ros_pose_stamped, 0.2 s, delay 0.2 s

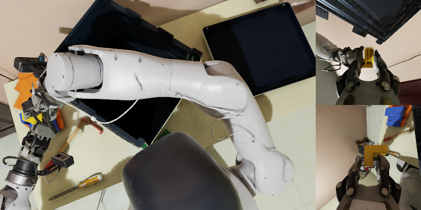R 435 221 435, 11 70 -71, -10 -70 -71, 43. L 424 229 371, 67 -74 1, 59 53 -60, 27. Camera 169 -7 1166, 16 -10 -98, -51 -86 0
right_pose: {position: {x: 0.4348, y: 0.2207, z: 0.4351}, orientation: {x: -0.921, y: 0.068, z: -0.032, w: 0.382}}
right_gripper: {position: 0.0434}
left_pose: {position: {x: 0.4244, y: 0.2286, z: 0.3710}, orientation: {x: 0.065, y: 0.701, z: -0.479, w: 0.524}}
left_gripper: {position: 0.0268}

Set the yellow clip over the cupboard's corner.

right_pose: {position: {x: 0.4346, y: 0.2225, z: 0.4336}, orientation: {x: -0.922, y: 0.066, z: -0.035, w: 0.381}}
right_gripper: {position: 0.0000}
left_pose: {position: {x: 0.4245, y: 0.2290, z: 0.3705}, orientation: {x: 0.065, y: 0.701, z: -0.479, w: 0.524}}
left_gripper: {position: 0.0000}
